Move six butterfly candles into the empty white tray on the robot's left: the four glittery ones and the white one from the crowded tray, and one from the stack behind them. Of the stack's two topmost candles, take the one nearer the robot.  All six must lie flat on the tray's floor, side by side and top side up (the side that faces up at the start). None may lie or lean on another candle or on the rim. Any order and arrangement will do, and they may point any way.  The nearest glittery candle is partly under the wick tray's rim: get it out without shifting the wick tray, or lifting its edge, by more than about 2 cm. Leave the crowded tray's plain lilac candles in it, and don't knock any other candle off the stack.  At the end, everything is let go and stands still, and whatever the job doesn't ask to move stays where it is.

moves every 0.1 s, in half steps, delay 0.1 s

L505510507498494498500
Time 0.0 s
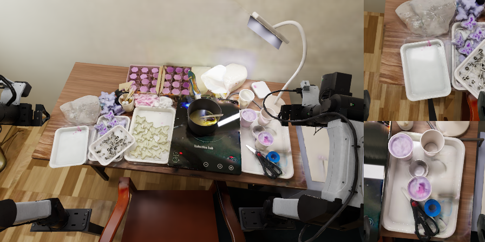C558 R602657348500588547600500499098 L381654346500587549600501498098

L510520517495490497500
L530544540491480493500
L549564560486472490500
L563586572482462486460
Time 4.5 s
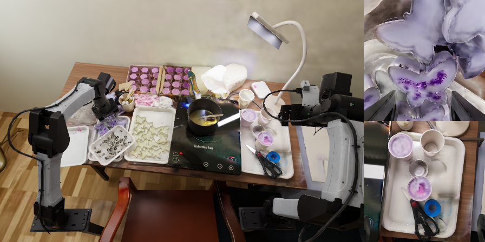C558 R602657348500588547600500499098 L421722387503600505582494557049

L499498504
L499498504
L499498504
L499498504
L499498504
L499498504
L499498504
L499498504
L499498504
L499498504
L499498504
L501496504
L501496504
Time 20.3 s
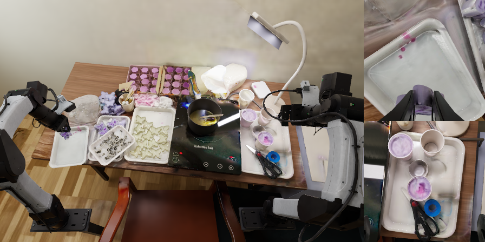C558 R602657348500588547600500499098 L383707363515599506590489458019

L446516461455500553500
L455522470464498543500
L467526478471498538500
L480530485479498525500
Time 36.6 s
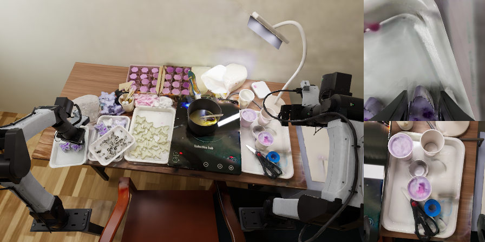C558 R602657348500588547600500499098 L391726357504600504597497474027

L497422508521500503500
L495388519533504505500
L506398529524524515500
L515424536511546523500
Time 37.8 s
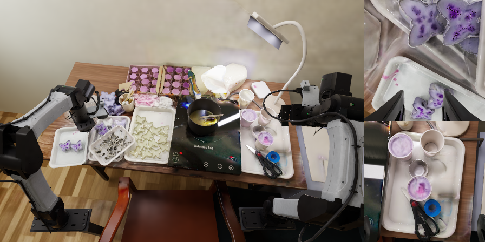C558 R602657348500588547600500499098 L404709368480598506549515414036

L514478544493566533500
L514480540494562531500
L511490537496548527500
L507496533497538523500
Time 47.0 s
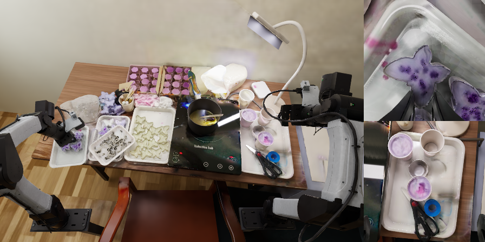C558 R602657348500588547600500499098 L384725360515596522571505430019

L505500503
L506500503
L506500503
L506500503
L506500503
L506500503
L506500503
L505500503
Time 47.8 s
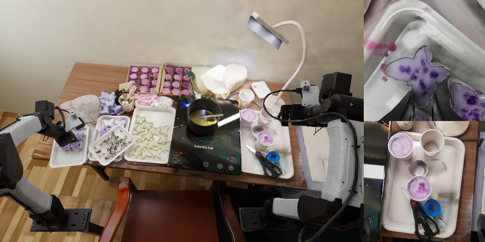C558 R602657348500588547600500499098 L385725361517596522571504429019

hold
hold
L502500502502502498514
L502498502502502498508
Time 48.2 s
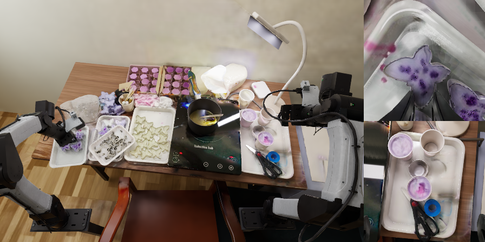C558 R602657348500588547600500499098 L385725361517596522571503429022

L502478502506498499500
L499450504514496502500
L498422502521494503500
L498398500527492506500
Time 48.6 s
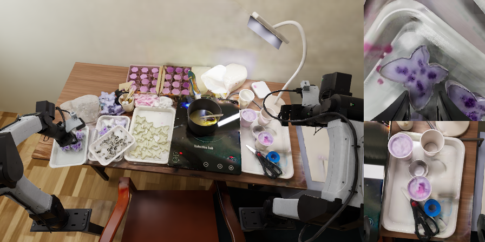C558 R602657348500588547600500499098 L385723360518596523571504430027

L524404527519474503500
L552420551508456501500
L578446578496438499529
L583464591490424497529
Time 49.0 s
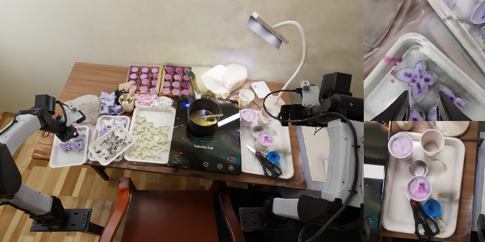C558 R602657348500588547600500499098 L392713364515595528577507437034

L581482590486416498514
L579484586486414498500
L568478581490418499500
L561478576494424501500
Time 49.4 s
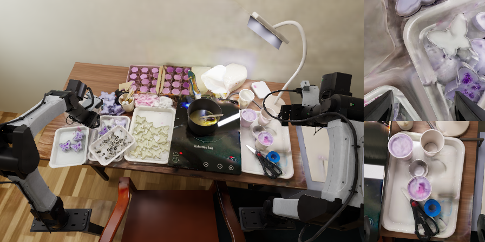C558 R602657348500588547600500499098 L410714378508598516595498468055

L545490560498440502500
L537500547500454502500
L519506524500470502500
L510508513503484504500
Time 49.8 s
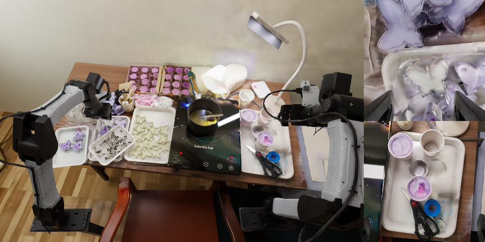C558 R602657348500588547600500499098 L417718384504599511600496492055

L503496510505492503500
L499488510506496503500
L499486510507498505500
L499484510507498505500
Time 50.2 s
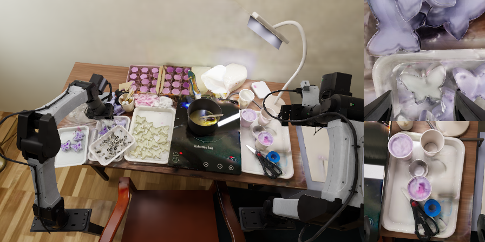C558 R602657348500588547600500499098 L418719384504599510600496494055

L499484510507498505500
L499484510507498505500
L497484510507498505500
L497482510509498505500
L497484510506498503500
L497484510506500503500
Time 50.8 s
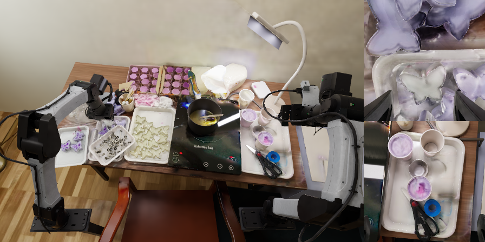C558 R602657348500588547600500499098 L418719384503599510600497495055

L499484510506500503500
L499484510506500503500
L499484510506500503500
L497488510506500503500
L496492513506500503500
L496506513505500503500
L498518512501500504500
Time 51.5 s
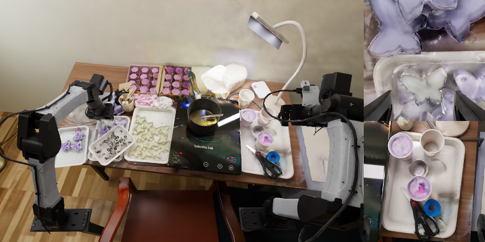C558 R602657348500588547600500499098 L418719385503599511600498495055

L497526508
L497526508498500502500
L497516508500500502500
L497514506
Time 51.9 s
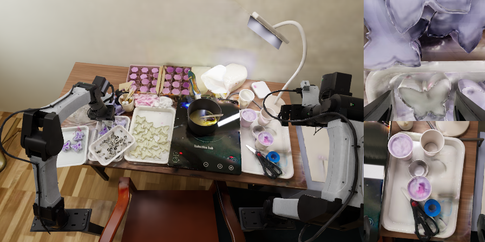C558 R602657348500588547600500499098 L418725386502600508600498495055

L499510506500502502500
L499506504
hold
L499496504
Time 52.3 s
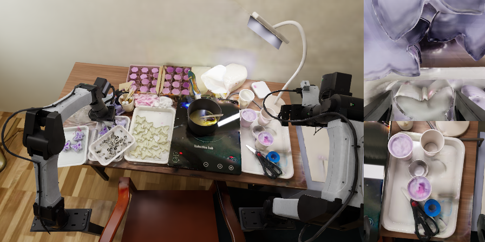C558 R602657348500588547600500499098 L418727386502600508600499495056

L499494504
L499494504
L499494504
L499494506
L501494504
L501494504
L499494504
L501494504
L501496504
L501494504
L501494504
L501494504502502502482
L501494504502502502482
L501494504502502502491
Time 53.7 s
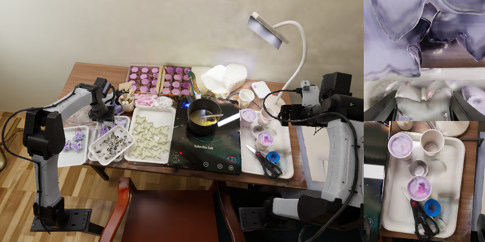C558 R602657348500588547600500499098 L418727386502600507600499495047

L501496504502502502492
L501494504502502502492
L501496504
L493472507506500499490
L487450508510498499490
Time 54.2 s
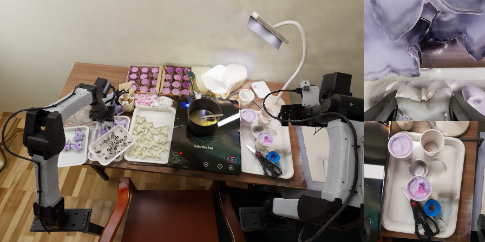C558 R602657348500588547600500499098 L418727386501600508600499495046

L485428508514498498490
L487406508520500495490
L477384497527500494490
L467374482531500494490
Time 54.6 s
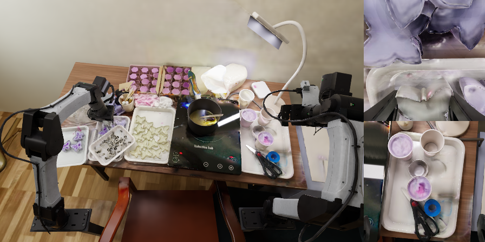C558 R602657348500588547600500499098 L417719386502599512600499494046

L440412436524500497490
L421458400514500500490
L410492375
L409502371503502504490
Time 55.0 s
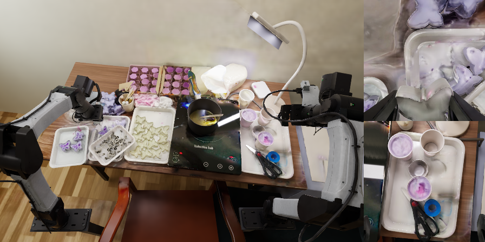C558 R602657348500588547600500499098 L407709373503597522600498495046

L416500376505504503490
L421500380506504503490
L431502395506504503490
L440506405504506501490
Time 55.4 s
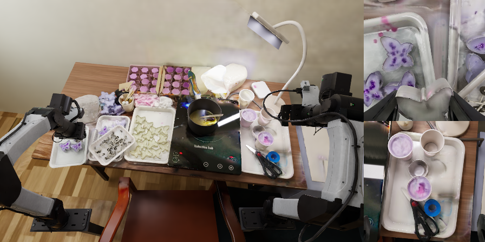C558 R602657348500588547600500499098 L393710353500597524600501497046

L462518429500506500490
L478530446498508498490
L499540464493508495490
L508544473489506493490
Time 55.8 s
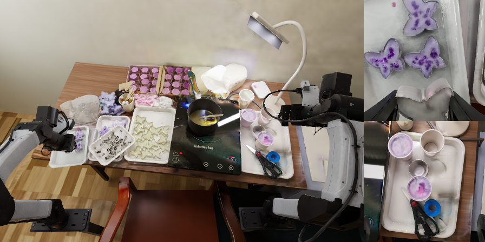C558 R602657348500588547600500499098 L388714345499597523600502494046

L510530482491504495490
L508524485493502495490
L506514485495502497490
L504512485
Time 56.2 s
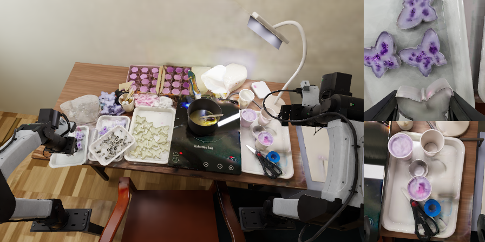C558 R602657348500588547600500499098 L388716344500598520600502494046

L504512485
L504512485
L504512485
L504512485
L505508489
L503504495
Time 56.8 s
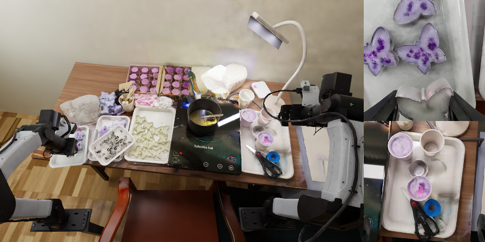C558 R602657348500588547600500499098 L389717343501598519600501493046

hold
hold
hold
L501506496498500498490
L503512495496502499490
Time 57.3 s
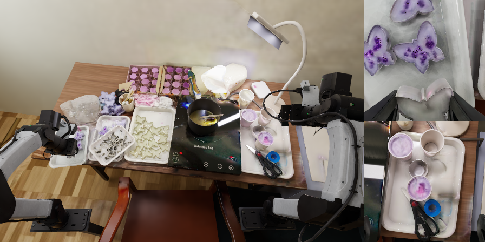C558 R602657348500588547600500499098 L389718343501598519600500492046

L503522495492504499490
L504532497490504499490
L502536498488504500490
L501534496488502500490
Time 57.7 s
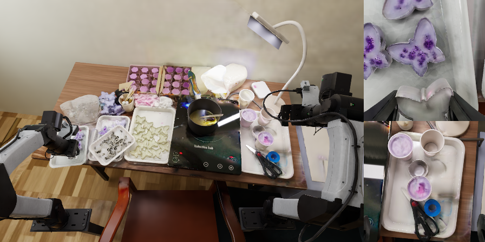C558 R602657348500588547600500499098 L389722342502599514600499491046

L501528496490502499490
L502524498492500499490
L502516500
L500510502
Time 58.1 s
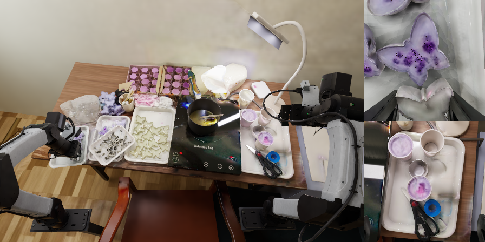C558 R602657348500588547600500499098 L389726342502600510600499491046

L500504502
hold
hold
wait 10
L501498504502500500514
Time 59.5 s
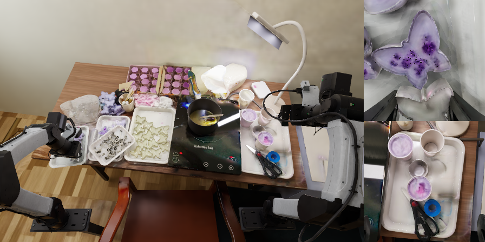C558 R602657348500588547600500499098 L389727342502600508600499491046

L501498504500500500508
L501480504506500501500
L501462504514500500500
L501434504524498501500
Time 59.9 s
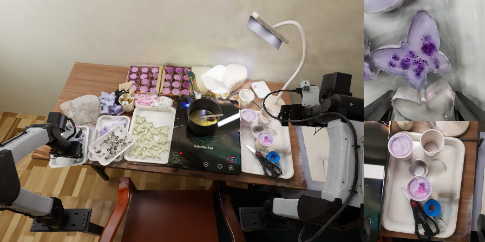C558 R602657348500588547600500499098 L389727342502600508600498491054

L501414504531496502500
L511406523534480497500
L523404545533464491500
L540432567522446485504
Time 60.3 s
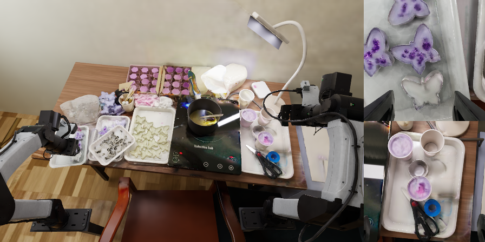C558 R602657348500588547600500499098 L391714345502597524600498496054

L547460576511434478500
L551484574503424475500
L550490572502420473500
L548482572504420473500
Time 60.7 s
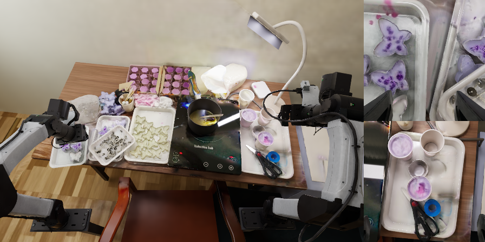C558 R602657348500588547600500499098 L400710357506596528596487525057

L544478573507420475500
L539484565505428477500
L538488557505434481500
L530498544504448485500
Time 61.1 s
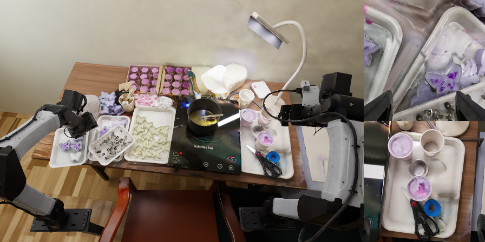C558 R602657348500588547600500499098 L407710366508595530582477552057

L527508535503460490500
L514516516499474496500
L510522501498486500500
L502510500500492502500
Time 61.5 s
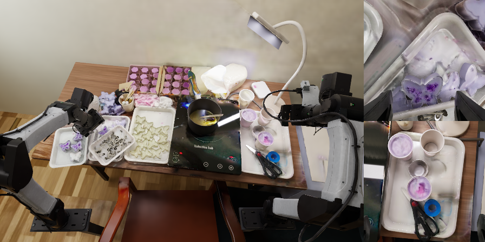C558 R602657348500588547600500499098 L412713370509595530570472566057

L497506496
L495506493499496504500
L495506493
L495506493
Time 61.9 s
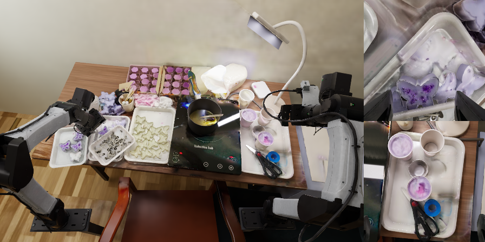C558 R602657348500588547600500499098 L412713371509595531569472567057

L495506493
L495506493
L493506493
L493506493
L495504495
L497502496
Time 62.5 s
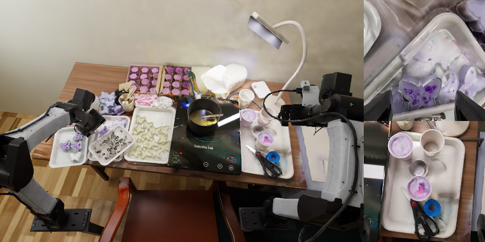C558 R602657348500588547600500499098 L412714370507595531569473567057

L497502496
hold
hold
hold
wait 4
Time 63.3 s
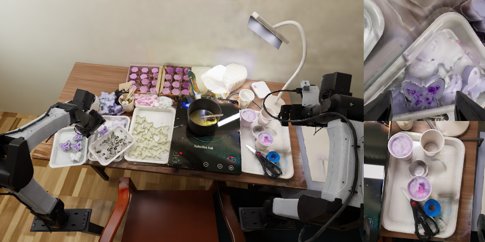C558 R602657348500588547600500499098 L412715370507595530569474568057

hold
L502500502500498500500
L504506501498498498500
L506516501496498499500
L508528503494498501500
L510536503492500501500
L508540503492500501500
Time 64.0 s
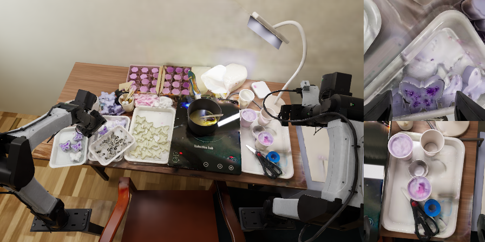C558 R602657348500588547600500499098 L413717370506596529568475568057

L503532504494500501500
L502528502494500501500
L502522500494502501500
L502518500
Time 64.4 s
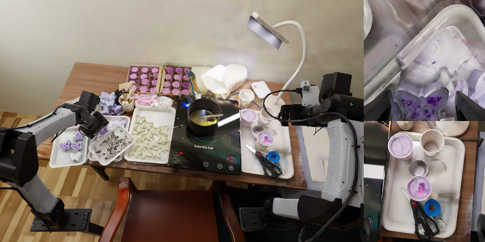C558 R602657348500588547600500499098 L413720370506596527568476569057

L500512500
L500510500
L500510500
L500510500
L500510498
L500510498
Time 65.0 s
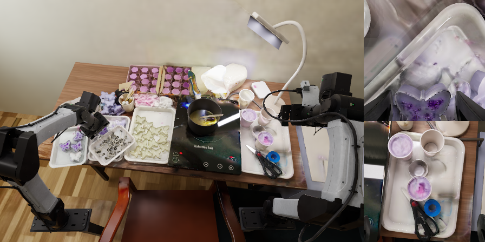C558 R602657348500588547600500499098 L414721370506596527569477569057

L500508498
L500506500
L502506500
L500504500
hold
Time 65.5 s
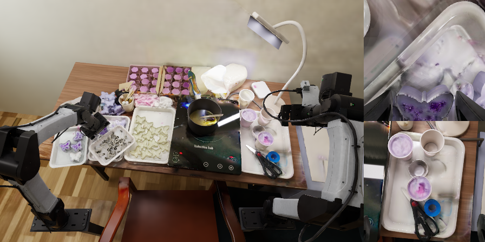C558 R602657348500588547600500499098 L413722370506596526569477569057

hold
L502502500498502500480
L502502500498502500480
L500502500500502500490
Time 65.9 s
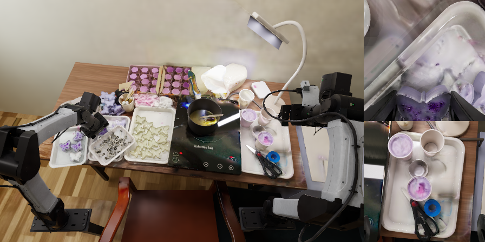C558 R602657348500588547600500499098 L413722370506596526569477569047

L502502500500502500491
L502502500498502500491
hold
L495500507500500500490
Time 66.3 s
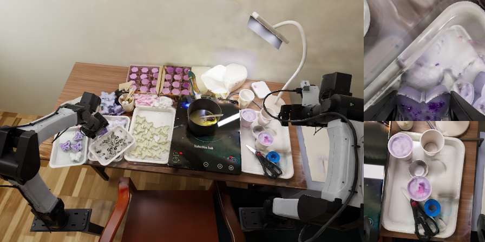C558 R602657348500588547600500499098 L414722370506596526569477569047

L488500512502500500490
L483498521506500499490
L482498529510500499490
L483498525508500499490
L486500516
L489480508506500499490
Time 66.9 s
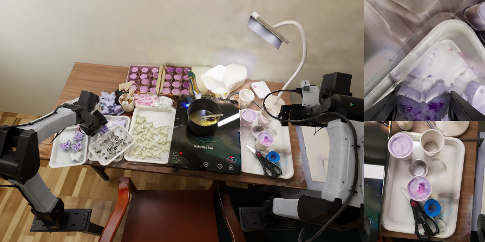C558 R602657348500588547600500499098 L412722374506595530569474568047

L491458507510500499490
L497436505516502498490
L501414504522502495490
L467404498522512501490
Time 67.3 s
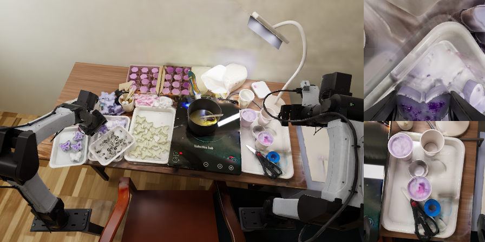C558 R602657348500588547600500499098 L412717374507594535569470566047

L436410491517522508490
L393436489509540521490
L373458489502556530490
L369488486495568533490
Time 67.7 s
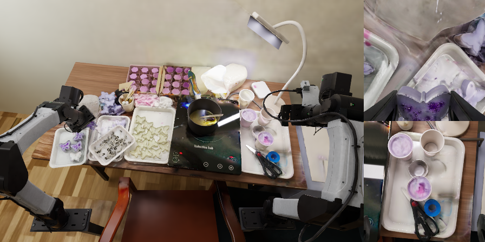C558 R602657348500588547600500499098 L397709372503593536578475558047

L373504487489574534490
L386504494490570532490
L397502498492566531490
L427508500495554523490
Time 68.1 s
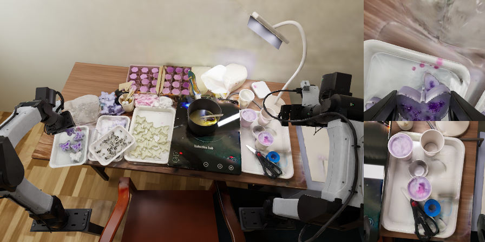C558 R602657348500588547600500499098 L379713368499596526592491537047

L448516503496544517490
L481518509497532508490
L497514510498520502490
L503504510502512500490
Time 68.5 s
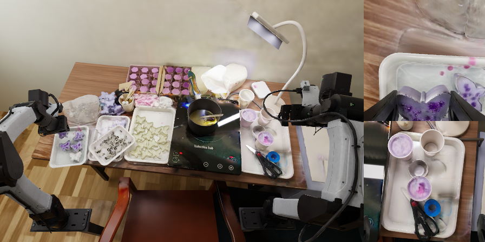C558 R602657348500588547600500499098 L373717367498597523598498518047

L501498508502506500490
L499496506
L499496504
L499496504
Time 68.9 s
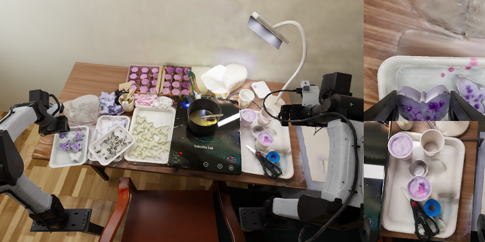C558 R602657348500588547600500499098 L372717368498597523599499515047

L499496504
L499496504
L499496504
L499496504
L499494504
L499494504
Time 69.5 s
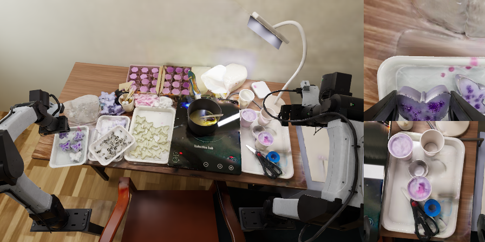C558 R602657348500588547600500499098 L372718367498597523599499515047

L501494506
L501494506
L497498505
L490502503
L491514505498504500490
L489524506496506501490
L491528505496504499490
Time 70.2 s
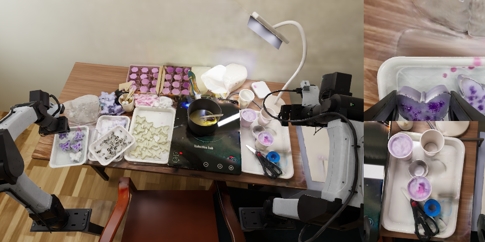C558 R602657348500588547600500499098 L372720367498598520599499512047

L491524507498502498490
L497518508498502498490
L505516507
L503508510
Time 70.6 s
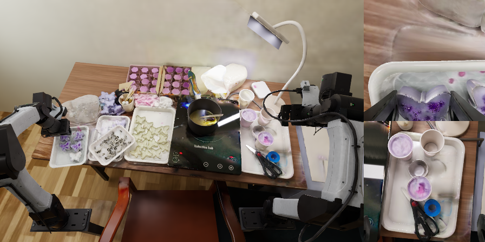C558 R602657348500588547600500499098 L372725367499599517599499511047

L501502510
L501500506
L501500504
L503500504
L503500504
L503500504
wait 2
